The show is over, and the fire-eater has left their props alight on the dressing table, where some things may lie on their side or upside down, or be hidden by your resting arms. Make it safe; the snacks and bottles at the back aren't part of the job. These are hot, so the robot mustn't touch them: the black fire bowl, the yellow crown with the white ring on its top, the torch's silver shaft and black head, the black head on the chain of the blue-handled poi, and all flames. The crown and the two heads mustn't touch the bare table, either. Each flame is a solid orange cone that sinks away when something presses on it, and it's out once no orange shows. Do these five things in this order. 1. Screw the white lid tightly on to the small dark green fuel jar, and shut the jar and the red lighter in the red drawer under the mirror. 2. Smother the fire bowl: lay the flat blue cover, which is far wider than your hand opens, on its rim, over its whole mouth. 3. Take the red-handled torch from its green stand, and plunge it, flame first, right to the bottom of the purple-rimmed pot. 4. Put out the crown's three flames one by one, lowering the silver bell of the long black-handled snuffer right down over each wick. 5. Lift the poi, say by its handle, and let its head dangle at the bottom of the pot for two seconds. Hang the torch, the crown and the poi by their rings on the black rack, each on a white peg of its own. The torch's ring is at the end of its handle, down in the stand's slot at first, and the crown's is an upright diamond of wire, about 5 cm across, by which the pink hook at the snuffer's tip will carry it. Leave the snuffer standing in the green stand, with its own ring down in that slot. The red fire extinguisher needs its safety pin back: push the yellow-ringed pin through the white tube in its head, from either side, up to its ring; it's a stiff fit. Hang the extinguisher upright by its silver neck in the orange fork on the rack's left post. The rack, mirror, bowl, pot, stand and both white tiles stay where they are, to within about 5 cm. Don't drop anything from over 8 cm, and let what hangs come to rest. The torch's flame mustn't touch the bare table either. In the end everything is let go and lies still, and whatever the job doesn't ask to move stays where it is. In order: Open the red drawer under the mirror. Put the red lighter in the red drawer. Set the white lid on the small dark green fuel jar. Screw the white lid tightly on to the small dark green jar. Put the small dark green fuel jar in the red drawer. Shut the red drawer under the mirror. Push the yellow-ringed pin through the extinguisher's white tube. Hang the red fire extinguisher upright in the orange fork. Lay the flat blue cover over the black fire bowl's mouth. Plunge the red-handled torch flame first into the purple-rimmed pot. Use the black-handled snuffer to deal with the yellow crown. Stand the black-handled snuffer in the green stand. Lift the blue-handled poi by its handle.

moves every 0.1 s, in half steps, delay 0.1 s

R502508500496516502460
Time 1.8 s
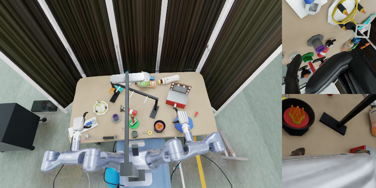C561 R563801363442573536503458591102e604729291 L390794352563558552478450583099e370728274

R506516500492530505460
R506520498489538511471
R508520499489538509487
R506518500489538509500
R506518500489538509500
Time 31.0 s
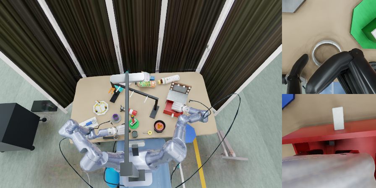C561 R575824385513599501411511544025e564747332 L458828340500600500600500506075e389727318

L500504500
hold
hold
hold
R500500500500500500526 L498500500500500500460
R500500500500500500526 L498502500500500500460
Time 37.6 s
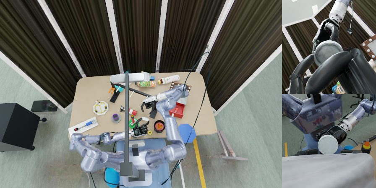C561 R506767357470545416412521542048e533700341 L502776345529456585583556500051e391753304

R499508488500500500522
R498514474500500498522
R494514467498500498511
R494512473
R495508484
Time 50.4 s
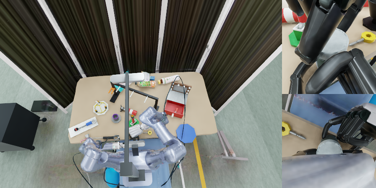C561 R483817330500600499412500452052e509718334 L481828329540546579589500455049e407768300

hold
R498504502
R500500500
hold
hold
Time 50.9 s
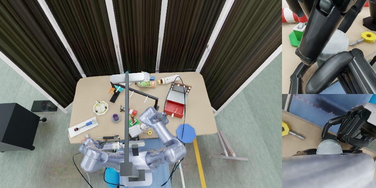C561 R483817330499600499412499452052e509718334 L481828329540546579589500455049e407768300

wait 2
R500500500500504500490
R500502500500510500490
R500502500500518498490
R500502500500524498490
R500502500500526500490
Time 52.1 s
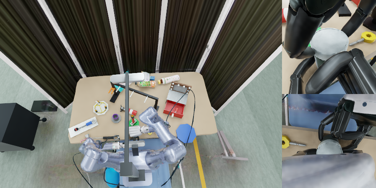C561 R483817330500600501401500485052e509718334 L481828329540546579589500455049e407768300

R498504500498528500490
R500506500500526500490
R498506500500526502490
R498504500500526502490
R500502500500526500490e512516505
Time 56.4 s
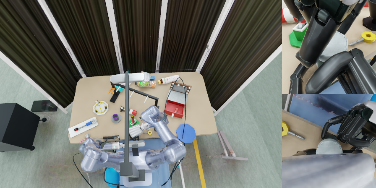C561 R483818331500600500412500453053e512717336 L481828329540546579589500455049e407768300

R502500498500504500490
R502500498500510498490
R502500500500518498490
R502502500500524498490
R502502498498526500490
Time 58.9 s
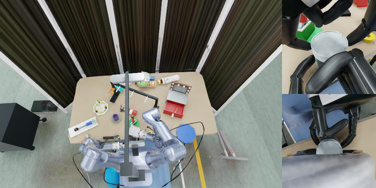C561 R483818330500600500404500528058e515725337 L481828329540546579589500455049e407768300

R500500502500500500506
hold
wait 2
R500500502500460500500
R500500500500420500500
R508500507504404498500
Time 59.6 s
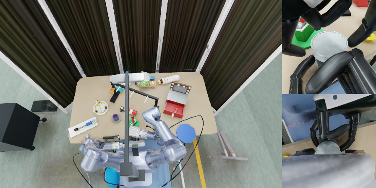C561 R482818330499600498401499511065e515722337 L481828329540546579589500455049e407768300

R508502503504402496500
R508500505504432498500
R508500505504460500500e506496502
R504500500502484500500
hold
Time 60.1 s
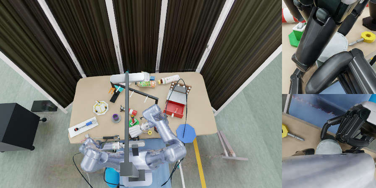C561 R483818330500600499411499454065e515715338 L481828329540546579589500455049e407768300

hold
hold
hold
R500500500500498500460
R500500500500500500460
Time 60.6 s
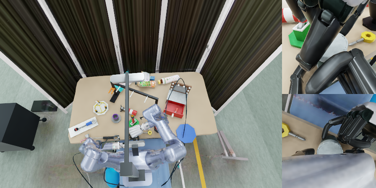C561 R483818330500600500412500453059e515715338 L481828329540546579589500455049e407768300

R500500502500500500460
R500500500500500500460
R500500500500500500460
R500500502500504500490
R500500500500510500490
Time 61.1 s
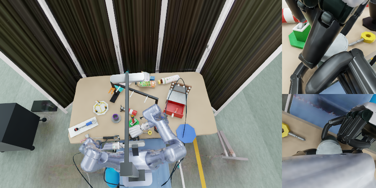C561 R483818330500600499412500453052e515715338 L481828329540546579589500455049e407768300

R500500500500518500490
R500500500500524500490
R500500500500526500490
R500500500500528502490
R500500500500528502490
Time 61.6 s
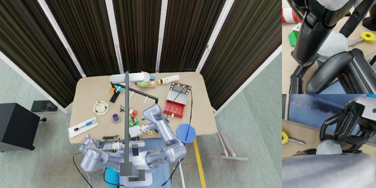C561 R483818330500600501405500469052e516715338 L481828329540546579589500455049e407768300

R500500502498528500490
R500500500498526500490
R500500500500526500490
R500500500498526500490
R500500500498526500490
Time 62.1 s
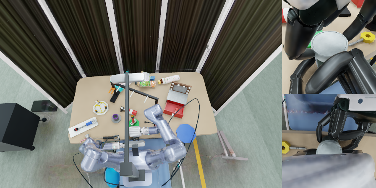C561 R483818330500600500400500494052e518718339 L481828329540546579589500455049e407768300

R500500500500526502490
R500502500500528502490
R500502500498528500490
R500500500498528500490
R500500500500526500490e510526501
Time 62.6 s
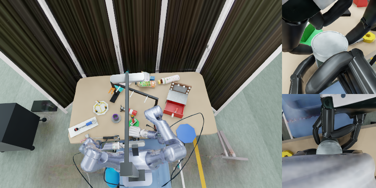C561 R483818330500600500401500514052e518722339 L481828329540546579589500455049e407768300

R500500500500526502490e510530501
R500500500498518502490
R500500500500500500490
R500500500500500500490
hold
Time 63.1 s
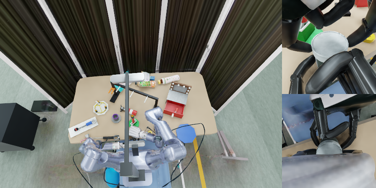C561 R483818330500600500404500526052e519726338 L481828329540546579589500455049e407768300

hold
hold
hold
R500500500500500500527
R500500500500500500527
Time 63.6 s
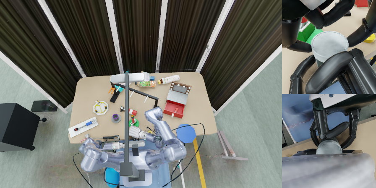C561 R483818330500600501404500527052e519726338 L481828329540546579589500455049e407768300

R500500500500500500521
R500500500500500500506
hold
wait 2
R500500500500476500500
R500500500500450500500
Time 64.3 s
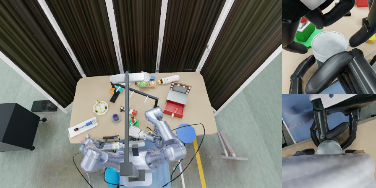C561 R482818329500600500403500524066e519725338 L481828329540546579589500455049e407768300

R504500506502438498500
R504500504502438498500
R506500506504452498500
R507500509504468498500
R504500506502484498500
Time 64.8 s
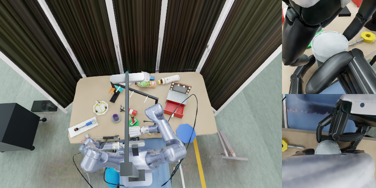C561 R482818329499600499402499480066e519715339 L481828329540546579589500455049e407768300

R504500506502494498500
hold
hold
hold
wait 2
R500500500500500500460
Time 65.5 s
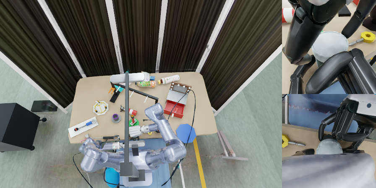C561 R483818330500600500403500475066e519714339 L481828329540546579589500455049e407768300

R500500500500500500460
R500500500500500500460
R500500500500500500460
R500500500500500500460
R500500500500502500490
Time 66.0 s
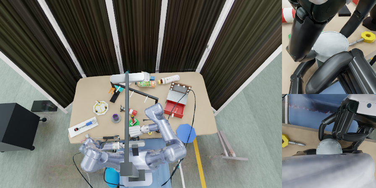C561 R483818330500600500403500475052e519714339 L481828329540546579589500455049e407768300

R500500500500504500490
R500500500500508500490
R500500500500512500490
R500500500500514500490
R500500500500500500490
R500500500500500500490
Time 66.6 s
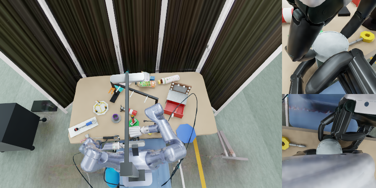C561 R483818330500600500402500480052e519715339 L481828328540546579589500455049e407768300

hold
hold
hold
hold
R500500498500502500490
R500500500500504500490
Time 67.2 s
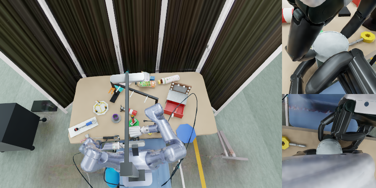C561 R483818330500600501402501480052e519715339 L481828329540546579589500455049e407768300

R500500500498508500490
R500500500498512502490
R500500500500500500490
R500500500500500500490
hold
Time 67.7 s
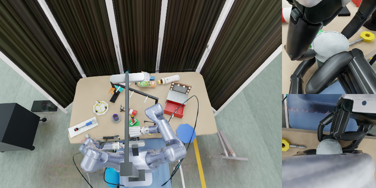C561 R483818330500600501401501484052e519715339 L481828329540546579589500455049e407768300

hold
hold
hold
L500500500500500500528
L500500500500500500528
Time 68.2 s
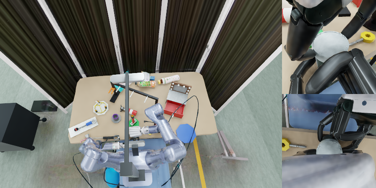C561 R483818330500600501401501484052e519715339 L481828329540546579589500455049e407768300

L500500500500500500523
L502500496500502500507
hold
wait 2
R508472507500504500490 L494498473496502502500
R517444513500508500490 L488498449494502504500
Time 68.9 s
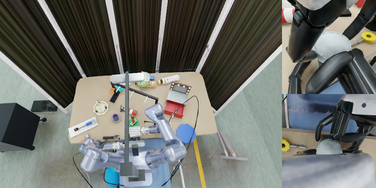C561 R484817330501600501401501485052e519714339 L481827328540547579589500455064e407767301

R515442517502506502490 L484500449494502504500
R528458526502512500490 L506496470489504507500
R545466536502520500490 L525490486483508509500
R555468542502524500490 L533486492481508511500
R536480527500516500490 L520492496489504507500
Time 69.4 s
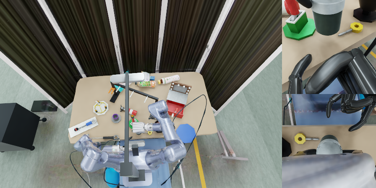C561 R491806336501600501400501497052e525705340 L483826320540557572587500451064e401761305

R536482529500516500490 L524492502489506507500
R547480536500520502490 L532494506485508509500
R557478544502524500490 L537488511485510509500
R538484529502516500490 L526492506491506507500
R536482529502516500490e536482499 L525492512491506507500
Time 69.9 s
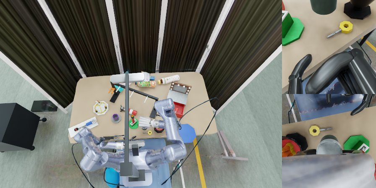C561 R503802344501600500401501514052e534701341 L490824321540568562584500446064e403753315

R547480536500522500490e544476497 L531496514485508511500
R559478543500526500490 L538492521485510511500
R540486527502516500490 L525494512491508507500
R540486529502516500490 L525492516491506507500
R547482538500520500490 L531494518485508511500
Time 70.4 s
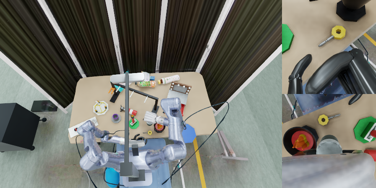C561 R514798351501600500405501530052e542696340 L498823324537578551580500440065e409746324

R559480547502522498490 L540490525487508511500
R542486531502514498490 L527494516493506508500
R544490531502514498490 L525492518493506508500
R551490540502518500490 L530494524487508511500
R562488549502522498490 L540490531489508513500
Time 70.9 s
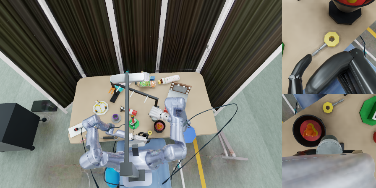C561 R525795360500600499411501545052e547692339 L505822328532587538577499436065e419738331

R542490533502514498490 L526492522495506508500
R542492533502512498490 L521492516496506506500
R551494538502516500490 L519496514491506507500
R565494547504518498490 L525492516493506508500
R544496531502512498490 L515498509496504506500
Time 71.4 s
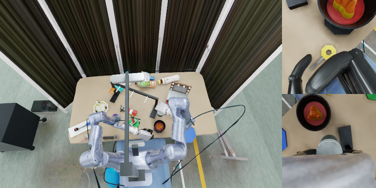C561 R537793369500600500419500558052e551690338 L512820334526592529574500433065e430731335

R544496533502512498490 L508498503
R551494540500516500490
R564494549502518498490 L500500496
R544494533502510498490 L500502496
R540496529502510498490e517496493
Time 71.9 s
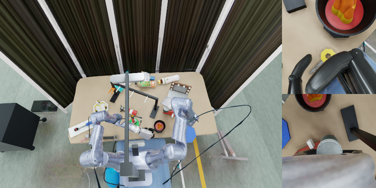C561 R549792378500600500427500568052e555691337 L513820335525593528573500432065e433730336

R540496531502512498490
R540496531502512498490
R530496526500508500490
R526496522500508500490
R517498513
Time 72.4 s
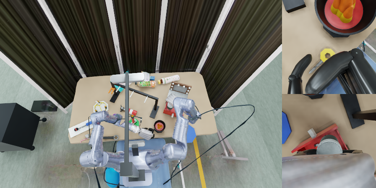C561 R558792385501600499433501574052e558691337 L513820335525593527573500432065e433730335

R513502511
R511506511502504500490
R511508509
R511506509
R511506511502504500490
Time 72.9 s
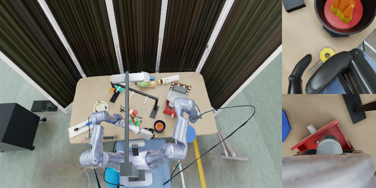C561 R561794387501600500435501576052e559693337 L513820334525593527573500432065e433730335

R509506511
R507504509
R504500506
R500498504
R500496502
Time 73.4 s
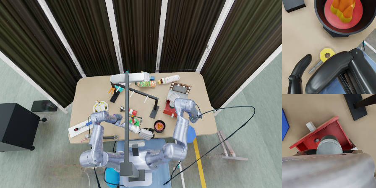C561 R562795388501600500436501577052e559695338 L513820334525593527573500432065e433731335

R500496502
R500496504
R502496504
R502496504
R500496504
R500496504
R500496502
R500496502
R500496504
R502496504
R502496504
R500496504
R500496504
R500496504
R500496504
R500496504
R500496504
R502498502
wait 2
R502528504 L500516500502500500485
R502556506500500498490 L500532500502500498485
R498548500 L500528498500500500495
R498538500 L500522498
R500538502 L500520500
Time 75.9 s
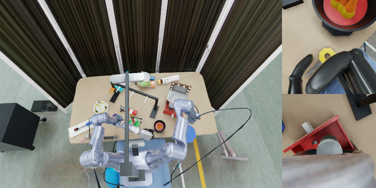C561 R563803389502600500436501577052e560702340 L514825335526592528573501431057e434735334

R500540498 L500520498
R500532500 L500516498
R500524500 L500512500
R500520498 L500510500
R500518498 L500506500
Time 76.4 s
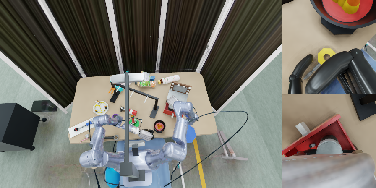C561 R563811389502600500436501577052e561709341 L514829335526592528573501431057e435739333

R500518498 L500506500
R500516500 L500506500
R500516500 L498508498
R500512500 L498506498
R500508498
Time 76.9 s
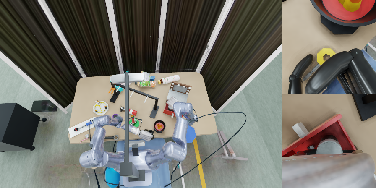C561 R562814389502600500436501577052e562712341 L514830334526592528573501431057e435740332

hold
hold
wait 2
R500500500500500500522 L500500500500500500460
R500500500500500500522 L500500500500500500460
R500500500500500500516 L500500500500500500473
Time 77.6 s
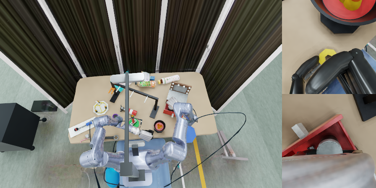C561 R563815389502600500437501577055e562713341 L514831334526592528573501431032e435741332

R500500500500500500505 L500500500500500500473
L500500500500500500473
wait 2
R499472490 L497486508500490500490
R500444480502500500500 L493472513500482500490
R497448486 L493474515498484500490
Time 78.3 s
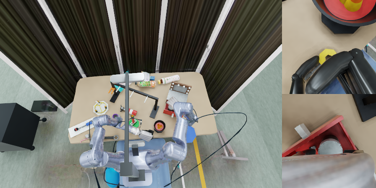C561 R562811388501600500437500578060e562711340 L513829335525592529575501434033e434740332

R499474464504498500500 L491488515500482500490
R497488436506496500500 L491494517502478500490
R498494424506498502500 L489494517498474502490
R500498428506500502500 L488494519498474500490
R500504428506500502500 L486496519498476500490
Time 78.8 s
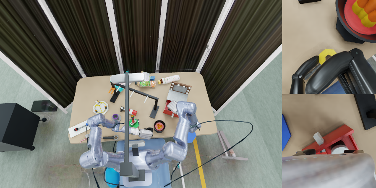C561 R562805376502600507435496576060e566707339 L511826339519592534586501449033e425738333

R498508424504498502500 L487498517498476500490
R505522430500498502500 L488498519500474500490
R515536439494498504500e540540481 L489500517498474500490
R518540445492498501500e536538479 L491500513496476500490
R523548468490498499500 L491500513496474500490
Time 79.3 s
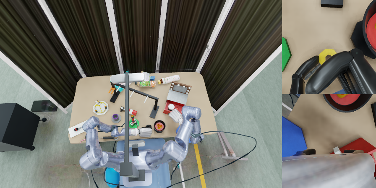C561 R564810359501600508433495574060e574716335 L508825344511592538595501469033e415743328

R527560484486498501500 L489500515496470500490
R527548492488500499500 L491502509496476500490
R523522518 L491508509494474498490
R519506546 L489510517498468498490
R521500562 L493522510496476498490
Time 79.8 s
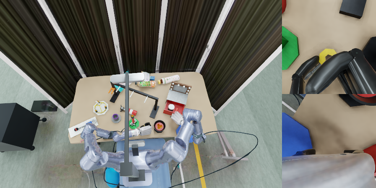C561 R570820360500600499433500575060e576721334 L505827349500591541600502495033e409753319

R521498566 L500532502494490498490
R519498564 L500520502
R518498556 L500504502
R513498541
R510500531
